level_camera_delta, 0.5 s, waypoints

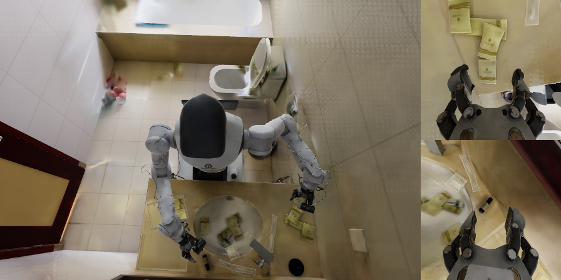R -68 1235 -143, 57 52 -63, -57 -30 -76, 66. L 534 1268 136, -2 89 -45, -94 13 31, 87. Camera 1372, 0 92 39, 100 0 0

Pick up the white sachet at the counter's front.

R638570461505466522484 L533533537509499496498
